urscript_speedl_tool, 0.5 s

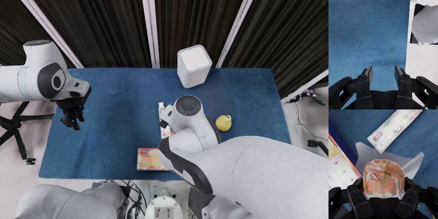R 59 768 175, 1 100 -3, 55 2 83, 67. L -361 676 210, -1 90 -43, -1 -43 -90, 40. Camera 863, -2 93 36, 100 2 0

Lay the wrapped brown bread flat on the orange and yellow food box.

speedl(in_tool([0.046, -0.100, -0.006, 0.00, -0.01, -0.01]), a=5) # right
rq_move(55) # right
speedl(in_tool([0.000, 0.000, 0.000, 0.00, 0.00, 0.00]), a=5) # left
rq_move(135) # left
